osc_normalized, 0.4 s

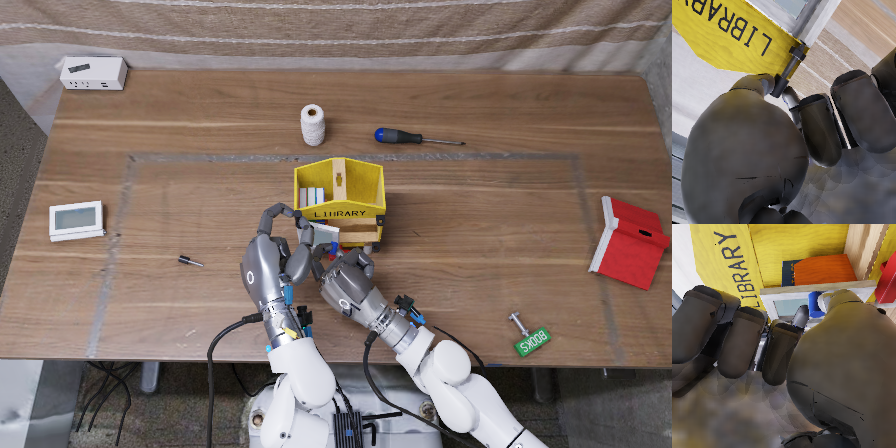R 481 26 136, 93 13 -34, -17 -68 -71, 12, tips -32 -154 229, -29 -171 229, -14 -149 134, 6 -152 126, 27 -156 120. L 501 86 238, 85 -48 -24, 49 87 -2, 12, tips -37 156 228, -37 173 227, -9 137 133, 10 139 129, 36 142 125. Camera 108 25 1037, 43 -1 -90, -1 -100 0

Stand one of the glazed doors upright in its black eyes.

[-0.004, 0.001, -0.007, 0.000, 0.000, 0.000, 1.00, 0.000, 0.000, 0.000, 0.000, 0.000, 0.000, 0.000, 0.000, 0.000, 0.000, 0.000, 0.000, 0.000, 0.000, 0.000, 0.002, -0.001, -0.058, 0.000, 0.000, 0.000, 1.00, 0.000, 0.000, 0.000, 0.000, 0.000, 0.000, 0.000, 0.000, 0.000, 0.000, 0.000, 0.000, 0.000, 0.000, 0.000]
